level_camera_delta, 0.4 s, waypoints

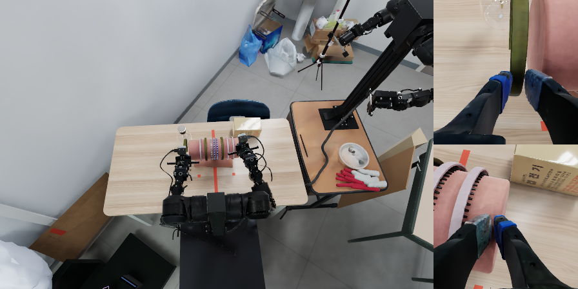R 119 1108 580, -19 62 76, 97 -1 24, 2. L -185 1128 519, -5 64 77, 100 3 4, 12. Camera 1316, -1 89 46, 100 1 0

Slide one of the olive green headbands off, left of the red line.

R499506497496499500499 L453536490502513549488
